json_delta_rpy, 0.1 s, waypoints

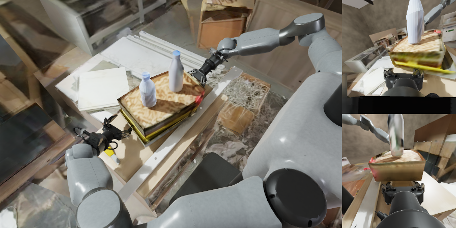R 509 -153 27, 14 88 -44, 99 -16 -1, 89. L 600 201 43, 31 -85 -44, -95 -23 -22, 89. Camera 128 412 802, 36 -42 -83, -75 -66 0

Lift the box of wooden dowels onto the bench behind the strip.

{"right": {"position": {"x": 28.5, "y": 7.9, "z": 12.4}, "rotation": {"roll": 0.7, "pitch": -1.0, "yaw": 2.9}}, "left": {"position": {"x": 2.5, "y": -1.7, "z": 12.0}, "rotation": {"roll": -0.8, "pitch": -0.7, "yaw": 3.1}}}
